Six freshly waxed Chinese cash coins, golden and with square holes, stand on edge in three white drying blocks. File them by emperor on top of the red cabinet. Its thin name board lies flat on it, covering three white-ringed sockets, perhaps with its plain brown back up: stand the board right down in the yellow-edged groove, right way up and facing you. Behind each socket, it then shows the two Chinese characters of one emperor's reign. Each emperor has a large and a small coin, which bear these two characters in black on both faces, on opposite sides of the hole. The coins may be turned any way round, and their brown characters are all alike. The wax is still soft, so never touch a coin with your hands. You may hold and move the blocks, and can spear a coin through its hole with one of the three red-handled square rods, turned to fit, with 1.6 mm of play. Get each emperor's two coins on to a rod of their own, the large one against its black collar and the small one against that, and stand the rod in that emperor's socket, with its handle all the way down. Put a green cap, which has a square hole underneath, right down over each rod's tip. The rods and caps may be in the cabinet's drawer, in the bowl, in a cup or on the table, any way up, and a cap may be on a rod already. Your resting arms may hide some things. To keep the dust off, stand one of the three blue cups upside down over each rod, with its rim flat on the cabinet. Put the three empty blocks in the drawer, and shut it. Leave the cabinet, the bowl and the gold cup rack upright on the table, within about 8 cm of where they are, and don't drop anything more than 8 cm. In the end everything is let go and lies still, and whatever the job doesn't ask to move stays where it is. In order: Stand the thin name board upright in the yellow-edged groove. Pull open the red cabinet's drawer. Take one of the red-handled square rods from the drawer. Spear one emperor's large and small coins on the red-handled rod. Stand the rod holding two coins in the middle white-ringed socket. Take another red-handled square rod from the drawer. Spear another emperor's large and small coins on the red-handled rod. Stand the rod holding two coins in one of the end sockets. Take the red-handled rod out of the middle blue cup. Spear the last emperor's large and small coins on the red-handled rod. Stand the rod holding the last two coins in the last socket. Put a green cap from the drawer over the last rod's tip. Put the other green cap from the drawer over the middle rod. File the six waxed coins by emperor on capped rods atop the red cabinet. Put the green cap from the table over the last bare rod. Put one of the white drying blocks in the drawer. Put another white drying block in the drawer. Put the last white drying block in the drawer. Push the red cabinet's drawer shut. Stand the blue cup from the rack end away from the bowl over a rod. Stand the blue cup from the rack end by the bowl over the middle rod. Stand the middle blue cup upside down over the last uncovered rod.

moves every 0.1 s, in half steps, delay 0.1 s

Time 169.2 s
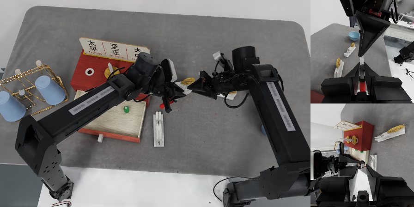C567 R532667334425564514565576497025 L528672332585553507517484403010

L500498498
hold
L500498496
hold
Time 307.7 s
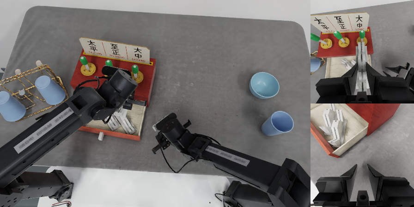C567 R511713310464582544578501562030 L473668328506583555599500489020

L417486477504452500490
L417486477504450502490
L417488479504452502490
L417490479506452502490
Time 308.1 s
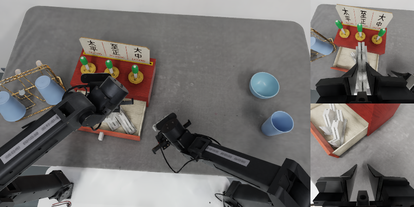C567 R511713310464582544578501562030 L462668323492584554599501514020

L423496485506456502490
L428504490506460504490
L436514496506466504490
L444522501506470504490
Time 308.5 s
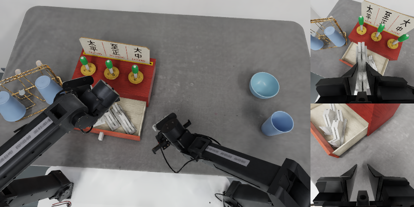C567 R511713310464582544578501562030 L450670321479584551593501537020

L453530511506476502490
L461538518506478502490
L468546524508482502490
L474552528508486504490
